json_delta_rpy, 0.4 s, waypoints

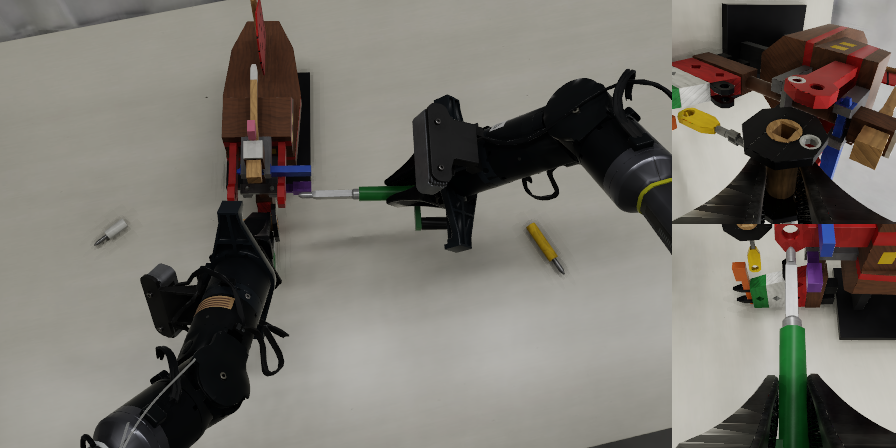R 367 -91 155, 9 69 -72, 99 -11 2, 14. L 340 65 156, 80 -26 -54, 56 1 83, 17. Camera 76 18 904, 33 -4 -94, -13 -99 0

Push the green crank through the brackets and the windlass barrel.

{"right": {"position": {"x": -0.7, "y": 0.8, "z": 0.3}, "rotation": {"roll": -0.1, "pitch": 0.0, "yaw": -0.1}, "grip": 0.00}, "left": {"position": {"x": 3.7, "y": -1.4, "z": -1.1}, "rotation": {"roll": 0.0, "pitch": 0.0, "yaw": 0.1}, "grip": 0.02}}
